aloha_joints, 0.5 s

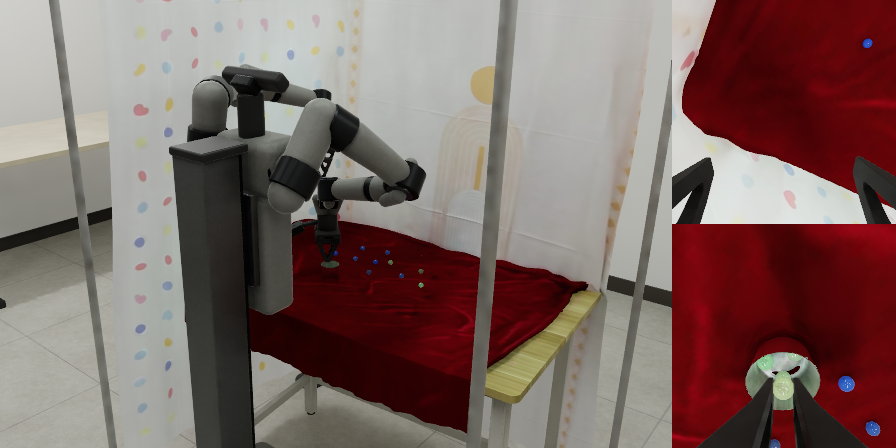R joints -53 19 -85 -107 -32 40 -72, 330 73 53, 1 1 -100, 71 70 2, 12. L joints -87 31 -85 -58 32 49 -63, 532 258 228, 1 1 -100, -82 -57 -1, 89. Camera -1074 -1114 825, 73 60 -34, 64 -77 0
[-1.520, 0.538, -1.477, -1.018, 0.553, 0.852, -1.106, 0.99, -0.919, 0.323, -1.488, -1.874, -0.556, 0.693, -1.264, 0.14]

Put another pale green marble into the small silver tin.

[-1.520, 0.538, -1.477, -1.018, 0.553, 0.852, -1.106, 0.99, -0.916, 0.317, -1.492, -1.874, -0.558, 0.709, -1.270, 0.10]
